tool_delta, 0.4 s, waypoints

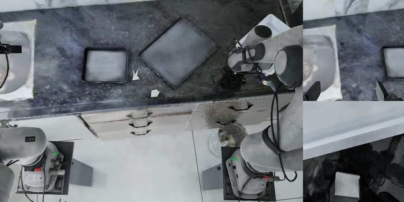R 458 1315 622, 0 100 0, 46 0 -89, 41. L -525 920 513, 3 87 49, 100 0 -5, 89. Camera 1326, 1 95 32, 100 -1 0

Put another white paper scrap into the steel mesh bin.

R499502476500500500460 L500500500500500500501
